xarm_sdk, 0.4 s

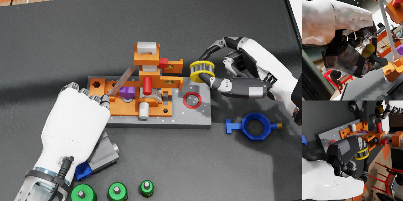R 395 -87 161, 16 97 -18, 99 -16 2, 21, tips 11 85 182, 0 122 182, -11 82 116, -28 85 117, -46 87 119. L 372 105 93, 62 1 -79, -58 68 -45, 10, tips 6 -88 181, -4 -117 177, -16 -83 118, -33 -83 117, -51 -87 118. Camera 94 36 769, 39 -5 -92, -14 -99 0
right.set_servo_cartesian([394.8, -86.5, 160.9, 174.5, -79.8, 86.0])
right.set_gripper_position(189)
right.move_thumb(10.6, 84.9, 182.4)
right.move_index(-0.3, 122.0, 181.5)
right.move_middle(-10.7, 82.4, 116.3)
right.move_ring(-28.1, 84.8, 117.1)
right.move_little(-46.0, 87.2, 119.0)
left.set_servo_cartesian([372.2, 105.0, 93.3, -150.3, 25.3, -126.2])
left.set_gripper_position(89)
left.move_thumb(5.8, -88.3, 181.0)
left.move_index(-4.0, -117.0, 177.0)
left.move_middle(-15.6, -83.2, 117.6)
left.move_ring(-33.0, -83.3, 116.8)
left.move_little(-50.8, -87.1, 118.0)

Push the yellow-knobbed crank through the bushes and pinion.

right.set_servo_cartesian([394.7, -86.3, 160.5, 174.4, -79.8, 86.1])
right.set_gripper_position(0)
right.move_thumb(10.6, 84.6, 182.5)
right.move_index(-0.3, 121.8, 181.5)
left.set_servo_cartesian([337.0, 64.3, 108.9, -139.9, 23.5, -130.8])
left.set_gripper_position(0)
left.move_index(-4.0, -117.0, 176.9)
